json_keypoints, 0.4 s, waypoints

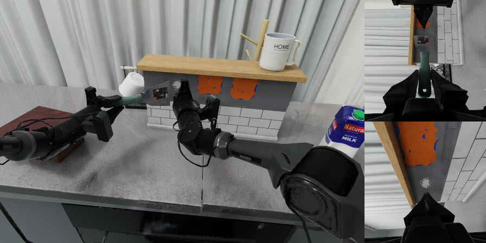R 474 64 199, 96 28 3, 2 2 -100, 0. L 407 247 190, 88 -48 3, 2 -2 -100, 26. Camera -103 -1 503, 81 8 -58, 11 -99 2
{"right": {"points": [359.1, 30.6, 195.6, 474.0, 64.1, 208.6, 474.4, 64.5, 188.7]}, "left": {"points": [301.6, 304.2, 186.5, 407.3, 246.1, 166.5, 406.3, 246.9, 213.0]}}

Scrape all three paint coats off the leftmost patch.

{"right": {"points": [359.1, 30.5, 195.1, 473.9, 64.2, 208.6, 474.4, 64.6, 188.6]}, "left": {"points": [299.9, 312.1, 182.8, 406.7, 257.2, 173.8, 406.6, 257.2, 193.8]}}
